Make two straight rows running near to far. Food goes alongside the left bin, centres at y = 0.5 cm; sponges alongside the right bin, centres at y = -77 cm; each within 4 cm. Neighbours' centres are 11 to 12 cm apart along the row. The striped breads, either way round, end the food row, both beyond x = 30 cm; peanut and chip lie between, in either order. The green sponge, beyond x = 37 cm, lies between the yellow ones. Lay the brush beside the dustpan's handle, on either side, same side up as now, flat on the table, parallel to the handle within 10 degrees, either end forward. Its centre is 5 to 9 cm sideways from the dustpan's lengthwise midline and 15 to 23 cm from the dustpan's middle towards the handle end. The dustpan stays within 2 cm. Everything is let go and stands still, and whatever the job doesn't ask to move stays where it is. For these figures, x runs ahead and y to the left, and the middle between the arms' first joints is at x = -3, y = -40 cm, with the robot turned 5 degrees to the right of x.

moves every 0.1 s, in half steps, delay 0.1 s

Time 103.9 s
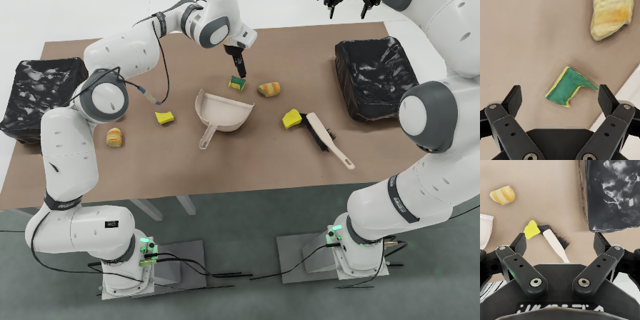C567 R578655431505600495600494492088e599606319 L500727447516599504524500403087e411651354

L510498501
L508500499
L504502498
hold
hold
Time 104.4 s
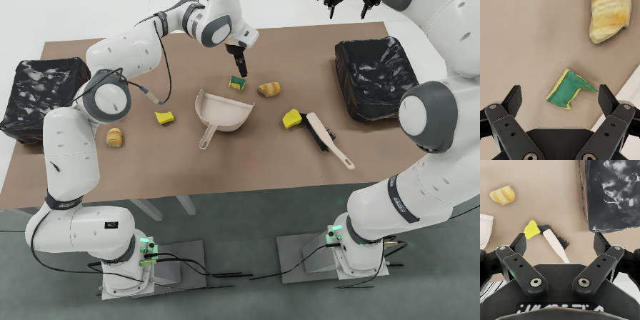C567 R578655431505600495600494492088e599606319 L501727448516599504523500403087e412652354

hold
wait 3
L513488493
L523478488
L552456476
L579438466
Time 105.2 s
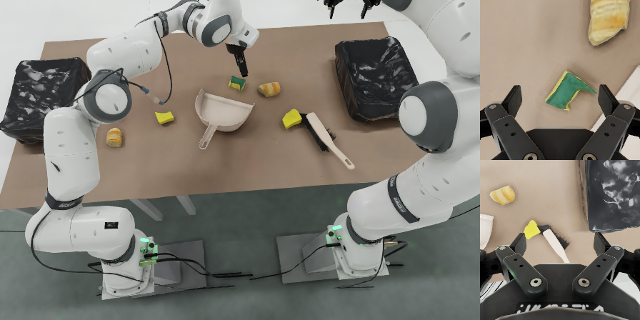C567 R578655431505600495600494492088e599606319 L502726447517598503523499403087e414652353

L610422453
L631416446
L628442448
L618474455502494502500
L580540474502492502500
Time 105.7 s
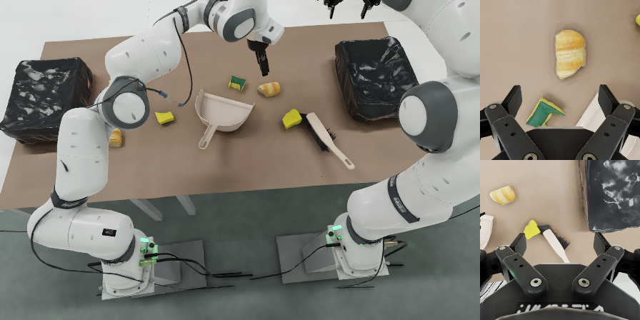C567 R578655431505600495600494492088e599606319 L523714437517598503520500402087e426653350

L549594492500492500500
L519636508498492498500
L505654516500492498500
L499640514502492498500
L497616508504494498500
